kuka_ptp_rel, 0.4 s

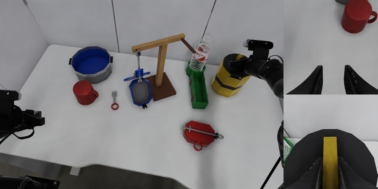R joints -12 119 -89 27 18 -33, 571 -351 172, 76 5 -64, 6 -100 -1, 16. L joints 5 42 -28 2 42 -2, 205 333 201, 61 8 -79, 12 -99 0, 26. Camera 20 -46 716, 52 9 -85, 17 -98 0

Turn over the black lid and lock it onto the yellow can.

R: PTP_REL {A1 -0.05, A2 -0.01, A3 0.27, A4 0.68, A5 -0.26, A6 -0.66}
R: GRIP(0.0)
L: GRIP(26.3)
